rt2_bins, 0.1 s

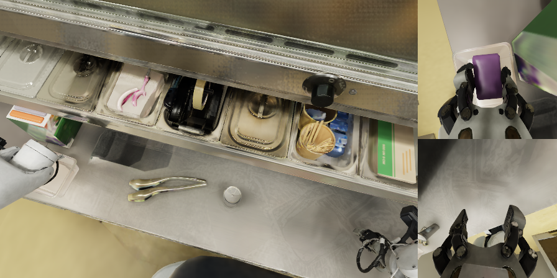R 338 -368 97, 32 -2 -95, -57 -80 -17, 84. L 313 644 69, 14 63 -76, 98 -22 0, 56. Camera 182 27 864, 41 11 -91, 26 -97 0

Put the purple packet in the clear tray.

0 128 128 128 128 128 128 76 129 127 119 128 127 128 221
